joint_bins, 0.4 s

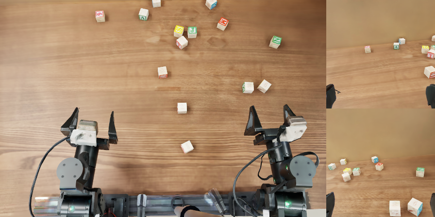R joints -5 1 1 -1 -9 7, 245 -245 190, 100 7 -3, 6 -99 -13, 94. L joints -1 1 1 -5 5 4, 243 231 182, 99 -11 -8, -12 -99 -7, 94. Camera 21 46 902, 31 0 -95, -2 -100 0

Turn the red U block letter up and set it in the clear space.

178 179 138 150 178 129 243 128 128 128 128 128 128 255
